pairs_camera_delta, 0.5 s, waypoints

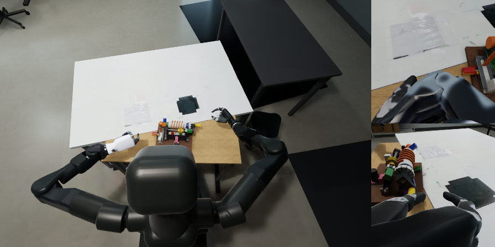R 166 -56 1140, -95 -3 32, 17 -88 44, 25, tips -22 107 164, -24 152 181, -27 98 112, -46 102 113, -63 103 107. L -305 63 1062, 7 -29 95, 100 7 -5, 48, tips 47 102 159, 50 172 163, 42 111 103, 62 113 95, 77 117 89. Camera 1125, 2 -47 -88

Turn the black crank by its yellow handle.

R: position x=-43 y=+43 z=+17 rotation rx=+5.5 ry=-15.3 rz=+0.2 grip=+6 thumb thumb_x=+0 thumb_y=+1 thumb_z=+0 index index_x=+0 index_y=-1 index_z=+0 | L: position x=+1 y=+0 z=+0 rotation rx=+0.6 ry=-0.2 rz=-0.2 grip=+4 thumb thumb_x=+0 thumb_y=+0 thumb_z=+0 index index_x=+0 index_y=-1 index_z=+0 middle middle_x=+0 middle_y=+0 middle_z=+0 ring ring_x=+0 ring_y=+0 ring_z=+0
